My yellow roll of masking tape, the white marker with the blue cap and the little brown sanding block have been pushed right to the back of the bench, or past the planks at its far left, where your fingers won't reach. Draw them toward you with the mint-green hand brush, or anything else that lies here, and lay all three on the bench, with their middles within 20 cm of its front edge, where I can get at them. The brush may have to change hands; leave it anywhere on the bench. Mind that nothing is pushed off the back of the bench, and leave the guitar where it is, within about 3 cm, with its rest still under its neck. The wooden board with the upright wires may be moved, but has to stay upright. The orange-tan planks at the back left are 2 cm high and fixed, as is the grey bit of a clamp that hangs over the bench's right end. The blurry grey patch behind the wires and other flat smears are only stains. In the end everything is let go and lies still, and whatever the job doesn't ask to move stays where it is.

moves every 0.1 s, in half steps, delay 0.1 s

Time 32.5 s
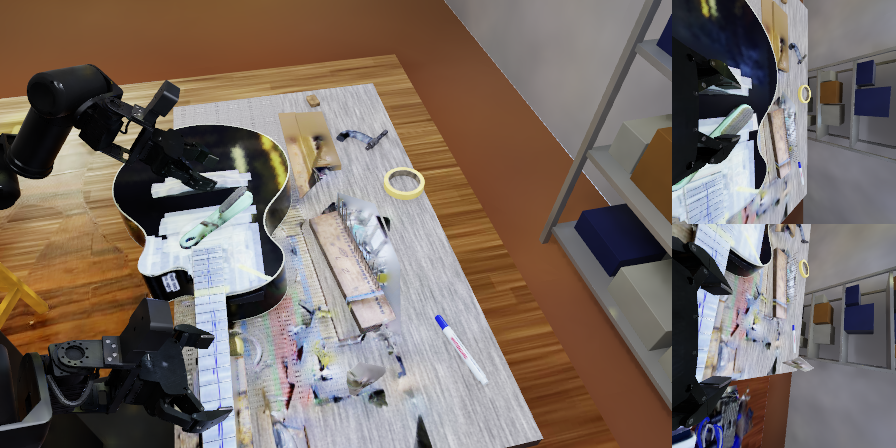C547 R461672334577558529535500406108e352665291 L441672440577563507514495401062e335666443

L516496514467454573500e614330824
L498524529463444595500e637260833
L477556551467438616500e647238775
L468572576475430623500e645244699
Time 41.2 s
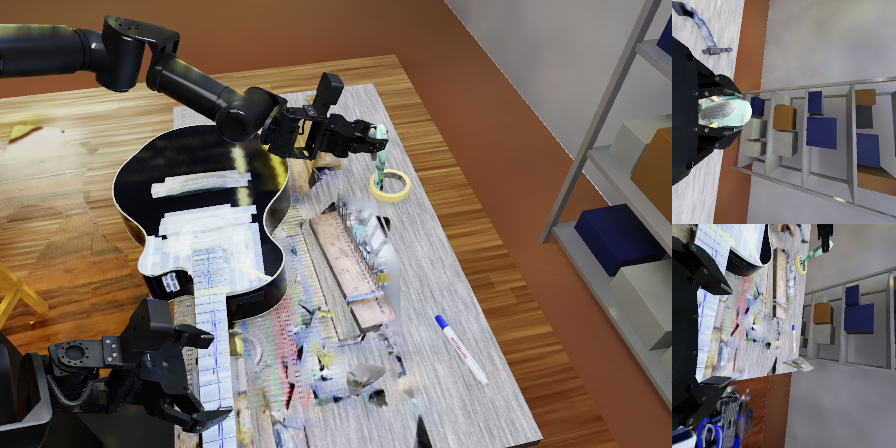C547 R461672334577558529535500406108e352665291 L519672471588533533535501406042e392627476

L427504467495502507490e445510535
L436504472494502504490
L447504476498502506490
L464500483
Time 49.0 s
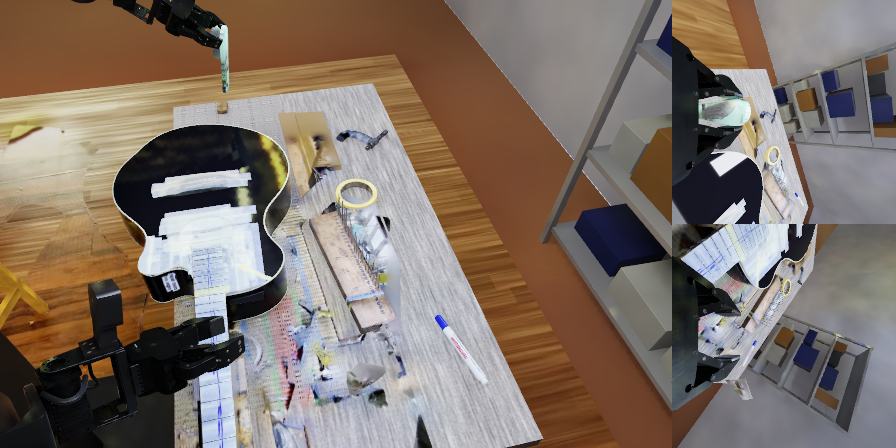C547 R461662349578522558561456435058e354643258 L436643524583554488483504401042e328570492

R496486535486468463500 L552490374457526514490
R496486535486468463500 L550494374457526514490
R496484535484466462500 L551494378457524514490
R498482535484466462500 L550494380457524514490
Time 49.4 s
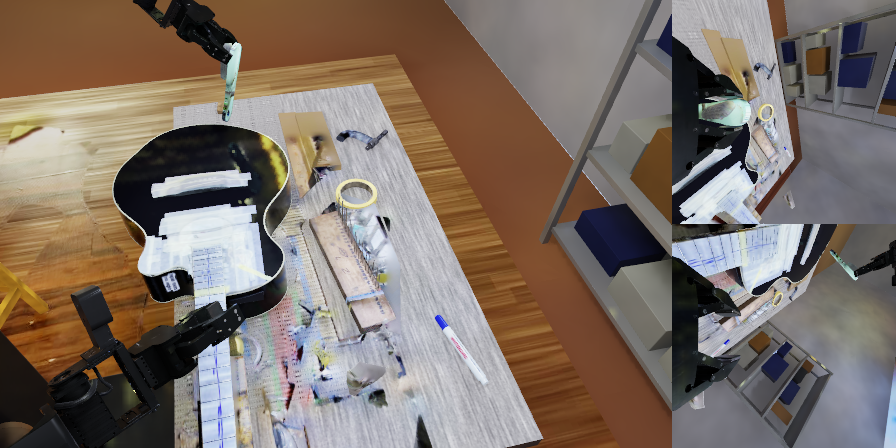C547 R459658355568510572560435452058e362640253 L445642501574554460469474408042e332574495

R500482534486468463500 L551492378457524512490
R500482534486468463500 L549492384460522511490
R501490520491482478500 L532490431475514506490
R503486520491482478500 L534482436471512504490
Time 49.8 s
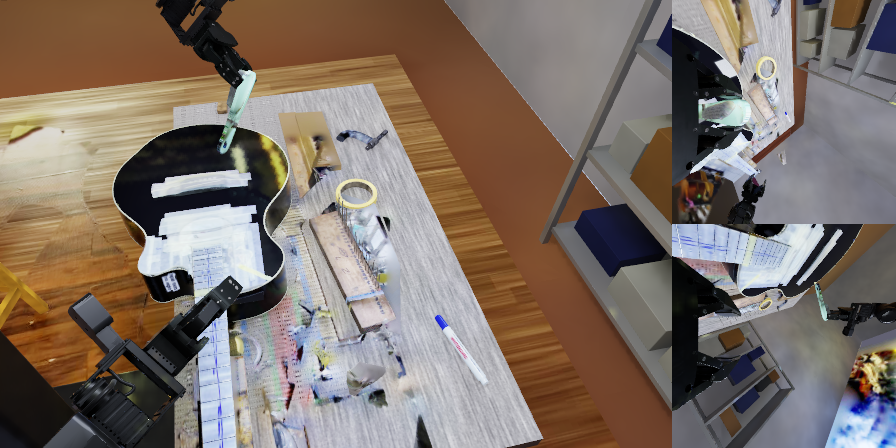C547 R459654362551502586548417473058e374639252 L454643476559545433460444427042e343598499

R498492516493484483500 L527482450480508503490
R504486518492480476500 L541472417468514501490
R495484530488472468500 L545482399462520510490
R500478534486468461500 L552494374455526513490
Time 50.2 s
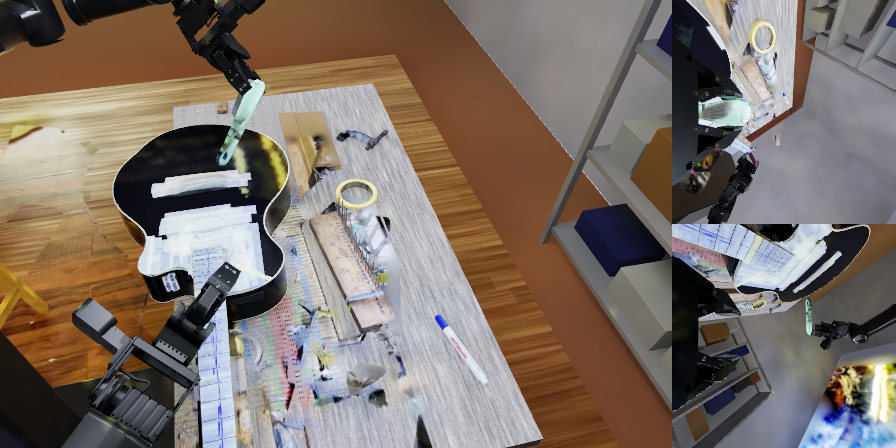C547 R457652367536500593536408486058e382640254 L460642460548532419458427446042e356619495

R502476535486468461500 L553486379455524513490
R505476534486468461500 L550490380457524514490
R502474535487468459500 L548490379457524514490
R503474537487468459500 L550494380456524516490
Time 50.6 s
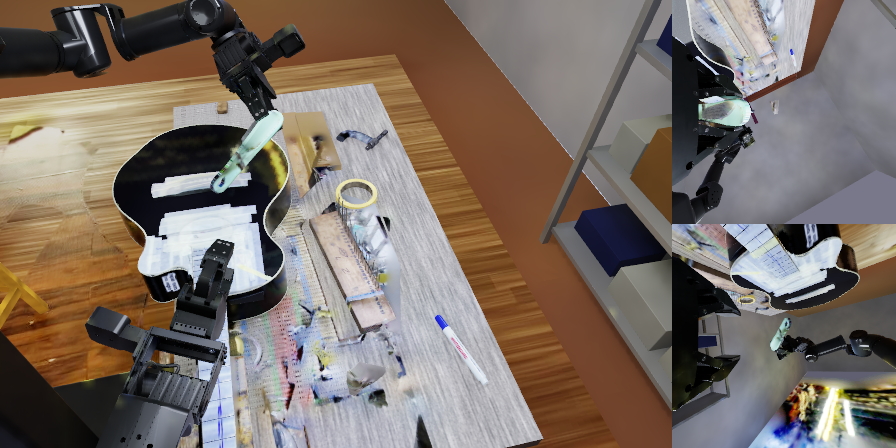C547 R456649373515502599513401500058e394641259 L469640438533510406459412476042e376628486

R501476545486468461500 L543494392461522514490
R501478551486468461500 L539496405467518514490
R495486566490472464500 L527496437478512509490
R494494576492476469500 L517500459487508506490
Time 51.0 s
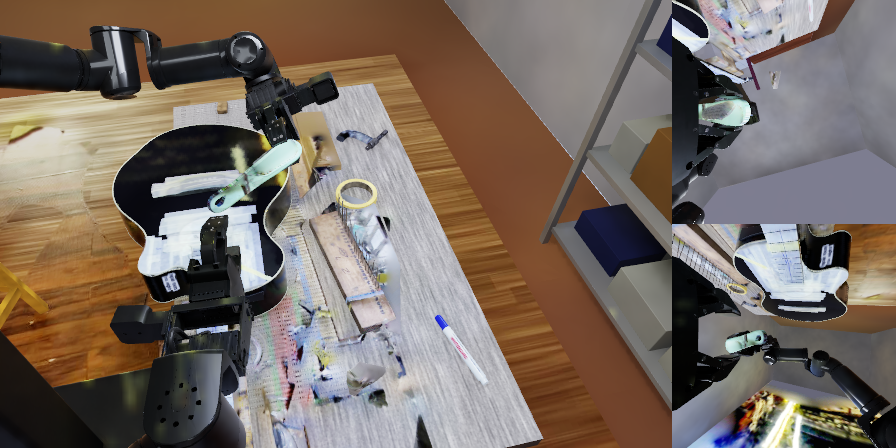C547 R455646385492512599481402510058e410642270 L477639415518485403467406509042e394631472

R489502572494482481500 L510498484495504502490
R493502561496488488500 L504498495
R493504542496494492500
R495502526498496495500
